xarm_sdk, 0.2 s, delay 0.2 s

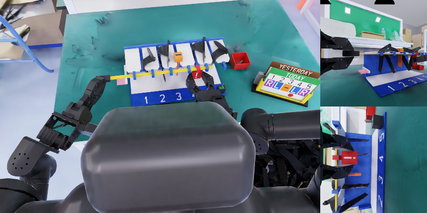R 513 -176 105, 95 8 -29, -8 100 0, 41. L 485 185 141, 90 -43 0, 0 0 -100, 18. Camera 5 4 775, 50 -4 -87, -7 -100 0
right.set_servo_cartesian([513.1, -176.0, 105.4, -179.5, 73.1, -174.9])
right.set_gripper_position(326)
left.set_servo_cartesian([485.3, 185.3, 140.9, -89.8, 0.1, -115.7])
left.set_gripper_position(143)

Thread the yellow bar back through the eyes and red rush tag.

right.set_servo_cartesian([513.1, -176.0, 105.2, -179.6, 73.0, -174.9])
right.set_gripper_position(0)
left.set_servo_cartesian([487.5, 140.8, 141.0, -89.7, 0.0, -116.0])
left.set_gripper_position(0)
